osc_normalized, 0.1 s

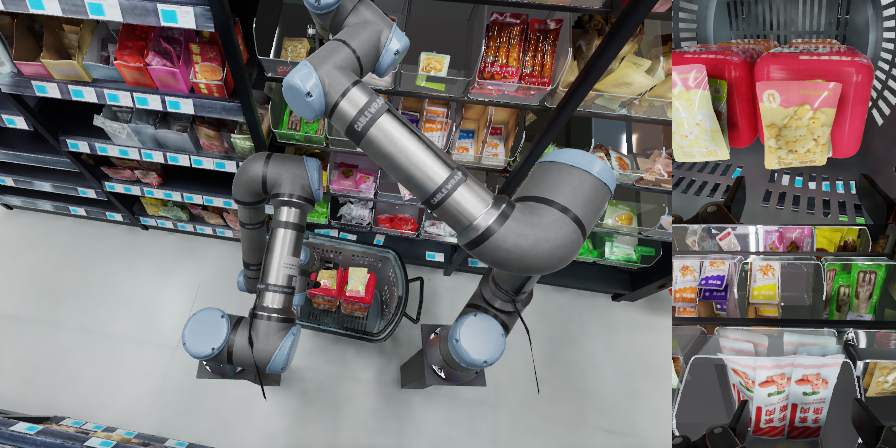R 595 4 1201, 59 -10 -80, 12 99 -3, 82. L 362 75 405, 25 -23 -94, 18 97 -19, 88. Camera -171 -4 1775, 47 2 -88, 3 -100 -1

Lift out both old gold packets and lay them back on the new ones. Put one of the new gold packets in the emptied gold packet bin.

[-0.010, 0.142, -0.014, 0.012, -0.022, -0.003, -0.86, 0.000, 0.000, 0.000, 0.000, 0.000, 0.000, -1.00]
